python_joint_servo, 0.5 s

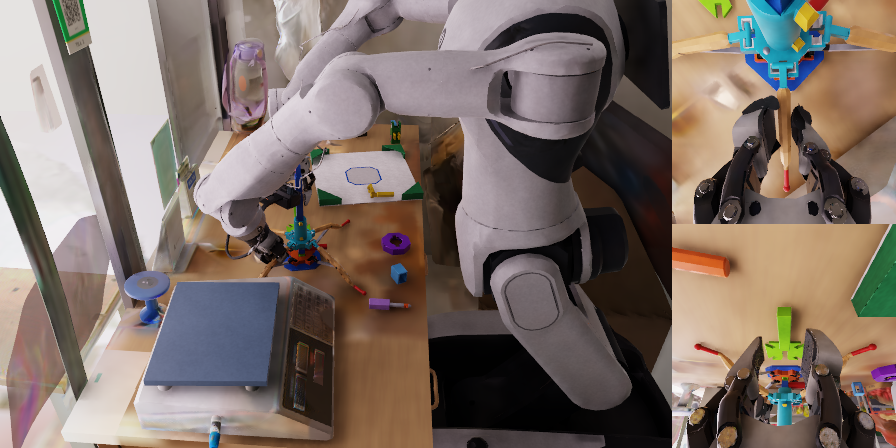R joints 3 -56 -36 -75 139 42 -20, 430 -180 35, -4 22 -97, -98 -20 -1, 39. L joints -5 -99 87 -43 33 -36 52, 435 58 55, -28 -44 -85, -83 56 -2, 12. Camera 245 1013 825, 6 -81 -58, -100 -7 0
right.servo_j([0.060, -0.982, -0.632, -1.315, 2.431, 0.730, -0.352])
right.gripper.move(0.039)
left.servo_j([-0.089, -1.727, 1.526, -0.757, 0.585, -0.628, 0.905])
left.gripper.move(0.012)

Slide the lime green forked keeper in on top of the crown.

right.gripper.move(0.040)
left.servo_j([-0.073, -1.712, 1.494, -0.737, 0.607, -0.640, 0.895])
left.gripper.move(0.006)
